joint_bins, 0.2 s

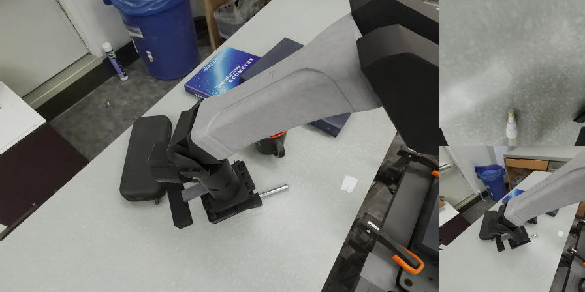R joints 26 136 99 -62 4 -29, 344 132 22, -11 -12 -99, 82 -58 -2, 41. Camera 221 309 518, 43 -39 -81, -79 -60 -13

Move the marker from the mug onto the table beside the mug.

128 121 147 102 128 128 213
